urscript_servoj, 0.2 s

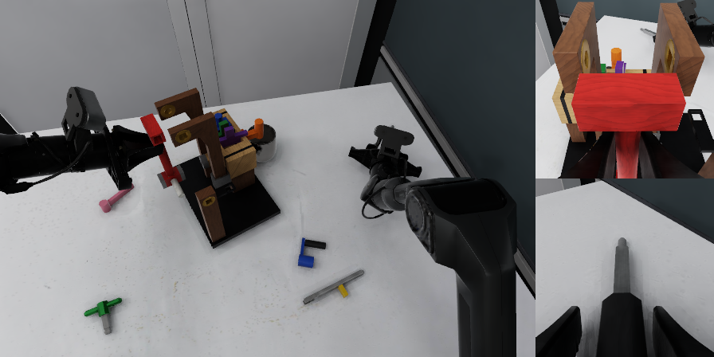R joints -3 141 -74 40 -40 -16, 559 -433 21, 77 -48 -42, -53 -85 -1, 43. L joints -3 120 -92 -77 60 95, 487 82 216, 34 -86 -38, -93 -37 0, 16. Camera 81 -54 646, 57 -9 -81, -16 -99 0
servoj([-0.0568, 2.4674, -1.2969, 0.6915, -0.6907, -0.2756]) # right
rq_move(150) # right
servoj([-0.0551, 2.0942, -1.6096, -1.3486, 1.0432, 1.6611]) # left
rq_move(217) # left

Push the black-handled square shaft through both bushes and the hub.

servoj([-0.0653, 2.4722, -1.3008, 0.6821, -0.6718, -0.2778]) # right
rq_move(148) # right
rq_move(255) # left
